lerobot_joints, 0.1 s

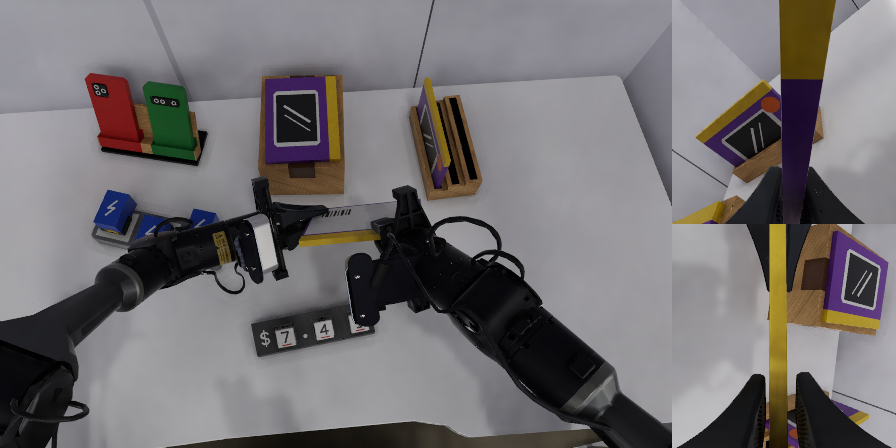R joints 34 76 -62 -14 36 -60, 324 -108 199, 63 30 -72, 73 9 68, 15. L joints -23 117 -64 65 -57 5, 386 -31 117, 29 -94 -16, -73 -11 -67, 8. Camera 100 -34 799, 37 -3 -93, -7 -100 0
{"right_j1.pos": 34.4, "right_j2.pos": 76.3, "right_j3.pos": -61.9, "right_j4.pos": -14.4, "right_j5.pos": 35.7, "right_j6.pos": -59.7, "right_grip.pos": 15, "left_j1.pos": -22.8, "left_j2.pos": 116.7, "left_j3.pos": -64.5, "left_j4.pos": 64.9, "left_j5.pos": -56.7, "left_j6.pos": 4.8, "left_grip.pos": 8}

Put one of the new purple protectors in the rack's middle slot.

{"right_j1.pos": 34.2, "right_j2.pos": 76.1, "right_j3.pos": -61.6, "right_j4.pos": -13.8, "right_j5.pos": 35.3, "right_j6.pos": -60.0, "right_grip.pos": 0, "left_j1.pos": -22.8, "left_j2.pos": 116.7, "left_j3.pos": -64.3, "left_j4.pos": 64.7, "left_j5.pos": -56.9, "left_j6.pos": 4.9, "left_grip.pos": 0}
